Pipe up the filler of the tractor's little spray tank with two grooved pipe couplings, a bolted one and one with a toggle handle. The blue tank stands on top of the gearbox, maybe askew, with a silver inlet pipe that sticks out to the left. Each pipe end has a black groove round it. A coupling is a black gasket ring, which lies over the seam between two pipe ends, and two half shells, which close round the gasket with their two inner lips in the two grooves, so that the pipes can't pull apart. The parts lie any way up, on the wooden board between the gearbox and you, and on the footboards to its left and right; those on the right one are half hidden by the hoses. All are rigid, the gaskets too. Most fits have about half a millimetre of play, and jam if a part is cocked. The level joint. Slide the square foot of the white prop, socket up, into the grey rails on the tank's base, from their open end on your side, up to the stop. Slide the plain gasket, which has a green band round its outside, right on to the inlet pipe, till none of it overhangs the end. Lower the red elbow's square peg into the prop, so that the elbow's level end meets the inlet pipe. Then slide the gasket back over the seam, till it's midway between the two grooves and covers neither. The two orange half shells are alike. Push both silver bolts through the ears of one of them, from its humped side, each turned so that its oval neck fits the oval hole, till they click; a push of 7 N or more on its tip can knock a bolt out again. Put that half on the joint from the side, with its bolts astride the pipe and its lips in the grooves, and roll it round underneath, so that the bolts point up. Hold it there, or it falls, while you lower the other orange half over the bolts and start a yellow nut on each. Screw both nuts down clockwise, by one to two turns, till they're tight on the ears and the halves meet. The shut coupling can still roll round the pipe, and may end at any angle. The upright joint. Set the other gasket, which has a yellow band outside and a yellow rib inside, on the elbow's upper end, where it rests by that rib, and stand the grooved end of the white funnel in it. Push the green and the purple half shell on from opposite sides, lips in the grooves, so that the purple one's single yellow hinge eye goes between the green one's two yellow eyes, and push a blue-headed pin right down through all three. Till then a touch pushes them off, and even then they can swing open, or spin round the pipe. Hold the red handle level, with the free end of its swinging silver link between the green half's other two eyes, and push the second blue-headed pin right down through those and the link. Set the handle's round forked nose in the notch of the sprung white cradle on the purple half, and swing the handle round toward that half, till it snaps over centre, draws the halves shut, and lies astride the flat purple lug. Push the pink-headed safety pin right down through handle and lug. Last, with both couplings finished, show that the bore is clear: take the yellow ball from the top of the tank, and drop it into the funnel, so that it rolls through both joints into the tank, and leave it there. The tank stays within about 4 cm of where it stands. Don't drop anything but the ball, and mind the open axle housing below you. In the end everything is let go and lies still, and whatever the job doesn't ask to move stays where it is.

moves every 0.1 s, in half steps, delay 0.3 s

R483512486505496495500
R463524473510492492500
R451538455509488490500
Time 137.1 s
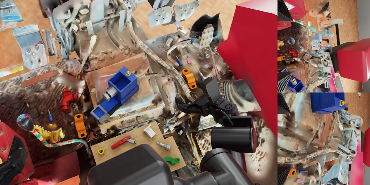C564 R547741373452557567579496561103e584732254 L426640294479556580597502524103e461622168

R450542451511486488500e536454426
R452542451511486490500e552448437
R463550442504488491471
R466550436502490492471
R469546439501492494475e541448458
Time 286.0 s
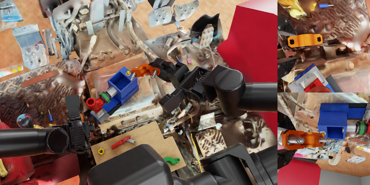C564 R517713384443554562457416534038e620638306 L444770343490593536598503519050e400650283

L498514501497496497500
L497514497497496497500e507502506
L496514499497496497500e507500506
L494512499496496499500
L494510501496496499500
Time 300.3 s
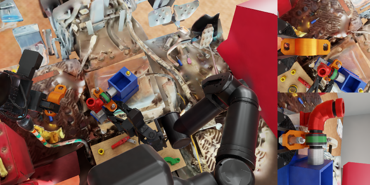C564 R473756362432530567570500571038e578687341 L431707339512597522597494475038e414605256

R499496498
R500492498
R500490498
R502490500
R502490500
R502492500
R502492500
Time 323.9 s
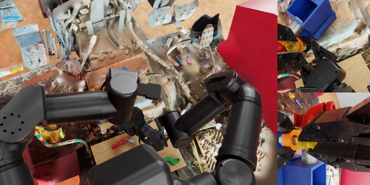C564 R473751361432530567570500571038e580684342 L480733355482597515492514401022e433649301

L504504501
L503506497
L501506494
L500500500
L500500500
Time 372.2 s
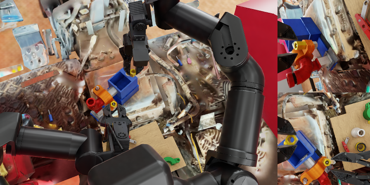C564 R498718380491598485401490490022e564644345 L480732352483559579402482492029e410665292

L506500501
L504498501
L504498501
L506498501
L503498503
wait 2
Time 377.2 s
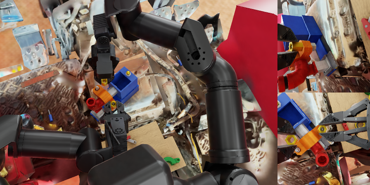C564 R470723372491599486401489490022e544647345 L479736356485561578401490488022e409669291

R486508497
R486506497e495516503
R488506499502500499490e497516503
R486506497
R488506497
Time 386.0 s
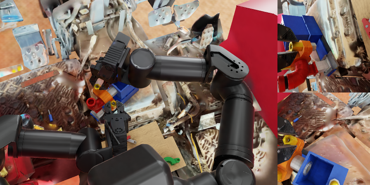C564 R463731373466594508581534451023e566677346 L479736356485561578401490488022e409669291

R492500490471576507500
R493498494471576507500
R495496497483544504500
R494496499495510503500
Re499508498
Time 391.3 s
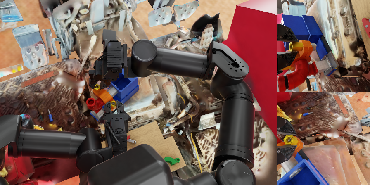C564 R463731372466594509594534491023e568675346 L479736356485561578401490488022e409669291

R494500490476566506500
R494500490480554505500e465542493
R496498493489528503500e477534492
R492502490495506503500
hold
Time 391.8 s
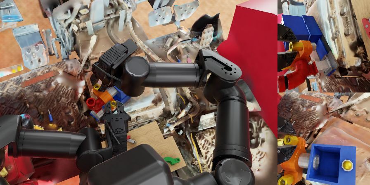C564 R463731372467594509565529430023e564680346 L479736356485561578401490488022e409669291

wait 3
R498500500500500502508
R500500500500500502508
R500500500500500500506
hold
hold
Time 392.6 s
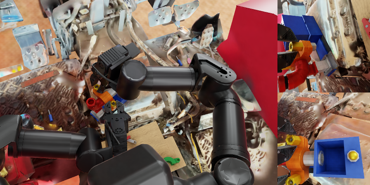C564 R462732371466594508563529428029e562684345 L479736356485561578401490488022e409669291

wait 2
R502500500504488499500
R502500500509478498500
R503500505517452496500
R501500504526430494500
R508500510531424493500
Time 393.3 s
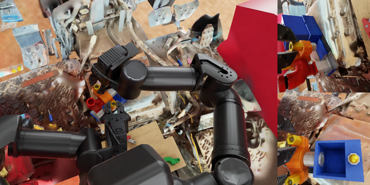C564 R462732370466594507569530434030e563683345 L479736356485561578401490488022e409669291

R506500508531424493500
R506500510524436494500
R504500509520446495500
R502500509514468485500
R501500506510486474500
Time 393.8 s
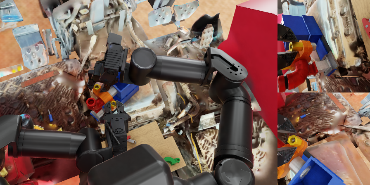C564 R462732370466594507594534500030e567678346 L479736356485561578401490488022e409669291

R496498501511490470500
R496498501511490470500
R496498501506494483500e462468503
R496498501e487476501
R502498507
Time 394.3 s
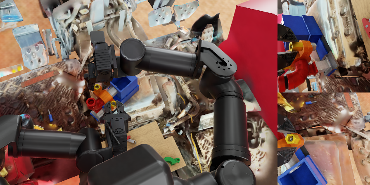C564 R463732371486598512597512520030e559672347 L479736356485561578401490488022e409669291

hold
hold
hold
R500500500500500500470
R500500500500500500470
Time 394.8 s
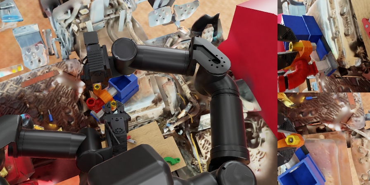C564 R463732371487598513597510521030e555669348 L479736356485561578401490488022e409669291

R500500500500500500479
R500500500500500500480
R500500500500500500480
R500500500500500500480
R500500500498512501490
R500500500497524503490
R500500500497526505490
R500500500497526505490e510494500
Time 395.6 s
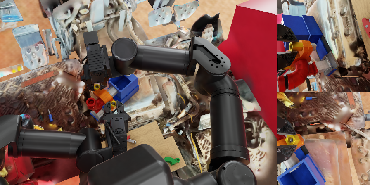C564 R463732371487598512598510517021e555669348 L479736356485561578401490488022e409669291

R500500498497528505490e506492501
R500500500497526503490
R500500498497526503490
R500500498497526503490
R500500498497526503490
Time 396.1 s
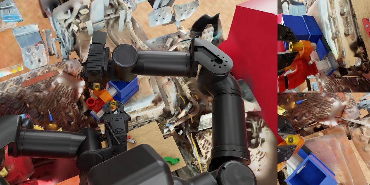C564 R463732371486598512599515491021e557670348 L479736356485561578401490488022e409669291

R500500498497526505490
R500500498497526505490
R500500500497528503490
R499500498497528503490
R499500498497526503490
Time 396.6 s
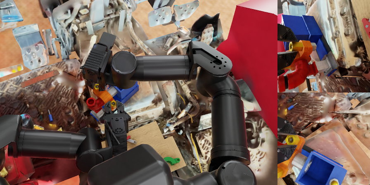C564 R463732371485598512592518467021e556671348 L479736356485561578401490488022e409669291

R499500498497526505490
R499500498497526505490
R499500498497526505490
R499500498495528503490
R499500498495528503490
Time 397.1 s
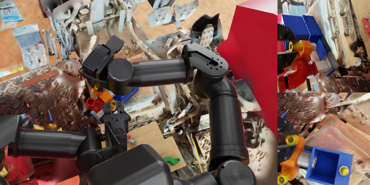C564 R463732371485598513580520444022e554673347 L479736356485561578401490488022e409669291

R499500498497526505490
R499500498497526505490
R499502498497528505490
R500500500500500500490
R500500500500500500490
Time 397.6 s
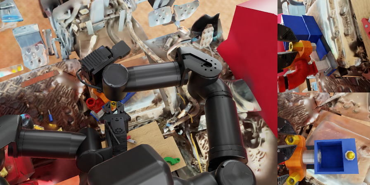C564 R463732371484598514562521425022e550675347 L479736356485561578401490488022e409669291

R501500502500508502490
hold
hold
hold
R500500500500500500514 L500500500500500500514
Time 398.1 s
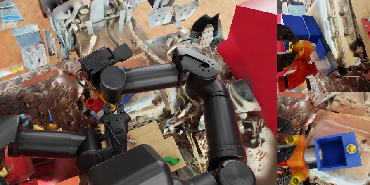C564 R463732371484598514558521421022e549675347 L479736356485561578401490488022e409669291

R500500500500500500509 L500500500500500500509
R500500500500500500507 L500500500500500500506
hold
hold
hold
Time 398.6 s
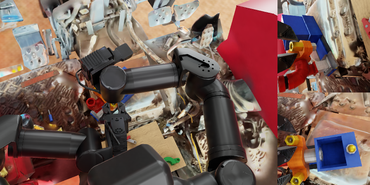C564 R463732371484598514558521421029e549675347 L479736356485561578401490488030e409669291

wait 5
R503488497 L500494492
R503478497 L502488482
R505460497 L504478474
R508452494 L508472469
R507462498508488502500 L508478469491498496500e501470502
R506478499514476503500 L507488471482496491500e498464500
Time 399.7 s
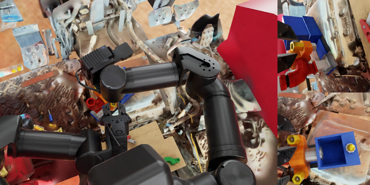C564 R464728370484598513558520421029e550673347 L480734352485561578401490488030e408668291

R513490499518470502500e550486504 L507498471478494489514
R517494496518466502500e557486502 L509516463473492485514
R526494496518466500500 L511534455471490485523
R532494497518466500500 L514544450470490487516e503500503
R519498498512480501500 L510530467482494491510e505490503
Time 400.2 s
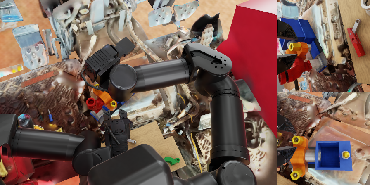C564 R466723369479596520572530438029e558670348 L482734343487575565401496485040e408664291

R521496499512484501500 L507526471485496494508
R526494494516474500500 L510542457475494492505
R526496496513480499500 L509538463479494493500
R528496496512480501500 L508538465481492493500
R532492493516474500500 L511546453474490490500e502514500
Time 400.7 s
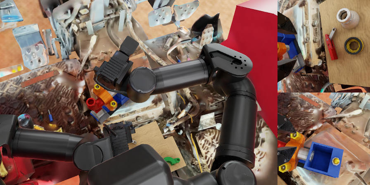C564 R472722369472592528584537461029e572669346 L485743332491588546402501479058e408666290

R532496495513482499500 L509538463479494493500e502508500
R532494493513478499500 L506536466481494495500
R541492491516472500500 L511546453473490491500
R534492496512482501500 L510534465479492493500
R539492493513480499500 L508532465479492495500
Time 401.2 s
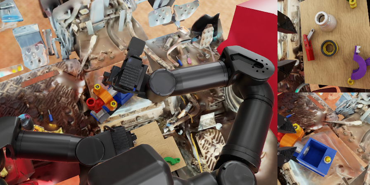C564 R479720367467589532590540483029e586667342 L487753323494596528404502472059e408671290

R550488487519470498500 L511540455471490493500
R565486487521470499500 L513540456473490493500e506520499
R568486483521470499500 L510532465479490495500e506514501
R570484482521470497500 L504518483488496497500
R572484482519470498500 L499508494
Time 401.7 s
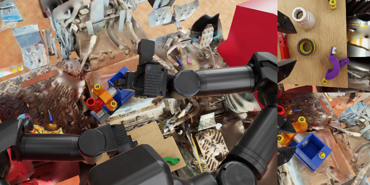C564 R491718365459584536591540511029e603665332 L490762312499600505407501464059e408677290

R546486490513482499500
R547486491513486499500
R555484478515476499500
R555486486513482499500
R552484488512482501500
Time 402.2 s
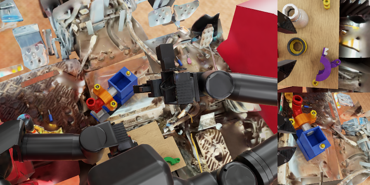C564 R505715360451579537586535538029e620663315 L490764310500600500408500462059e409678290

R559482479514476501500
R559482485515480499500
R557484485513482499500
R555486485512482501500
R552486490512486503500e513524437
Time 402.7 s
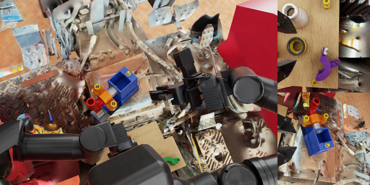C564 R519712355444575535576529558029e629663297 L490765309500600500408500462059e409678290

R539488491508490502500e507528452
R519490496506494501500
R518492500506496501500
R520496495504494501500 Le500512498
R520496495504494501500 Le500512498
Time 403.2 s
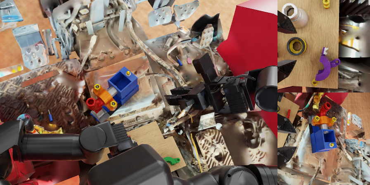C564 R530709352439572534567525570029e632666283 L490765309500600500408500462059e409679290

R515496497
R513496497504496501500
R511498497
R509498496502496500500
R510498494502496500500
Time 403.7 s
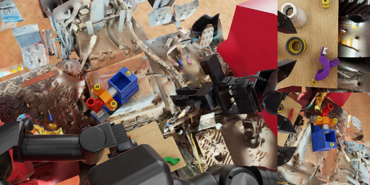C564 R535709351437571533564523573029e633669278 L490765309500600500407500462059e408680289

R509498498
hold
hold
hold
hold
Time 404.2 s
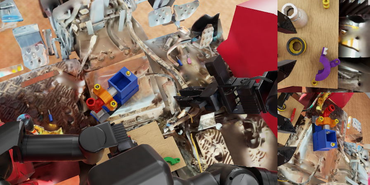C564 R537708350436570532562522575029e633670275 L490765309500600500407500462059e409680289

L500512502
L501522502
L500530498
L503526497
L501522496
L503518497
L503518497
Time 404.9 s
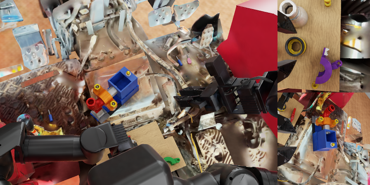C564 R537708350436570532562522575029e633670275 L490769310500600500408500462059e409682289

L503518497
L501512496
L501510496
L502510499
L502508499498500500460
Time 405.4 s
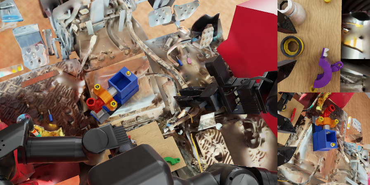C564 R537708350436570532562522575029e633670275 L490773310500600500408500462059e410683289

L503504497498502500460
L502502499500502500460
L502500499500500500460
L502500499500500500460
L503500497500500500460
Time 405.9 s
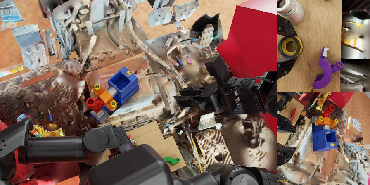C564 R537708350436570532562522575029e633670275 L490774310500600499408500462047e410684289

hold
hold
hold
hold
L500484500
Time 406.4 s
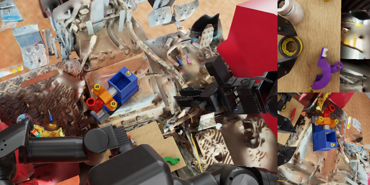C564 R537708350436570532562522575029e633670275 L490774310500600499408500462047e410683289

L500466500
L499438506501504502490
L496420509503506505490
L486410532507510506490
L473410551507512506490e492414508
L465412570505508503490e491410504
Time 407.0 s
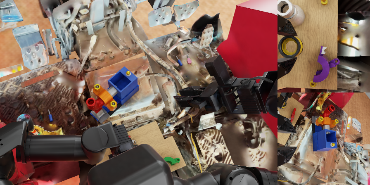C564 R537708350436570532562522575029e633670275 L490764309498600499407498464047e409678290

L460412581507506504490
L462416581505502503490
L464420580504502501490
L464422580e503440497
L462424579e509438498
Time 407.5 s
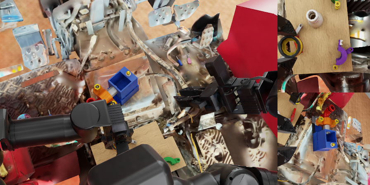C564 R537708350436570532562522575029e633670275 L483743322495600501404495474047e408662291

L455426584504500501490
L454432581
L454452569501498496490
L460474554e510480502
L463486541499496498490e510480502
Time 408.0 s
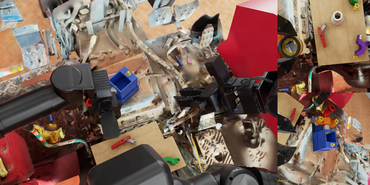C564 R537708350436570532562522575029e633670275 L473726341495600501403495475047e409652290

L467488533
L480492522
L485500513500500498490
L483506510
L481506512
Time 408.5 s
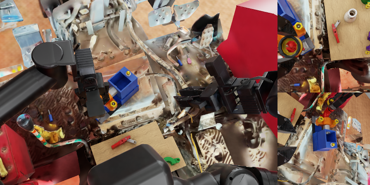C564 R537708350436570532562522575029e633670275 L465722350497600501403497474047e411649291

L484506508
L486506509499498498490
L486506509
L486506509e502496500
L491504504e502494500
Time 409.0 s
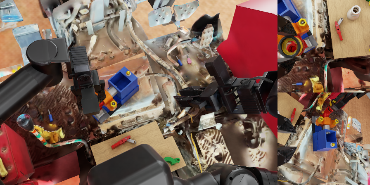C564 R537708350436570532562522575029e633670275 L461723352498600501403499475047e411650291

L493498504
L498498501
hold
hold
hold
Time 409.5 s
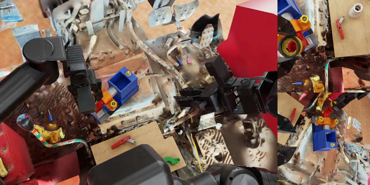C564 R537708350436570532562522575029e633670275 L459724353499600500403499474047e411651291

hold
L498502501
L499506504
L497510503
L500512502
L502510500
L502508499
L502508499
L502508499
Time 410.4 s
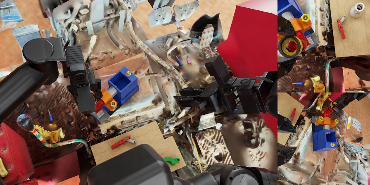C564 R537708350436570532562522575029e633670275 L459725354499600501403499474047e411651292

L500510498
L500510498
L502510499
L502510499
L500510498
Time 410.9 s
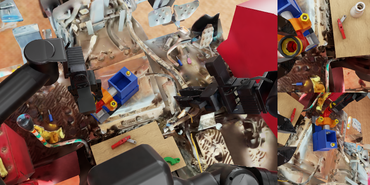C564 R537708350436570532562522575029e633670275 L459727354499600501403499474047e411652292

L500510498
L500506498
hold
hold
hold
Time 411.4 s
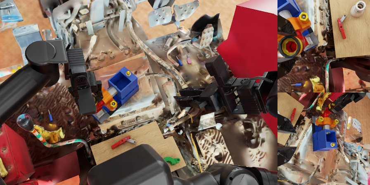C564 R537708350436570532562522575029e633670275 L459728354499600501403499474047e411652292

L500502500500502500521
L500502500500502500521
L502500500500500500519
L502500500500500500508
hold
hold
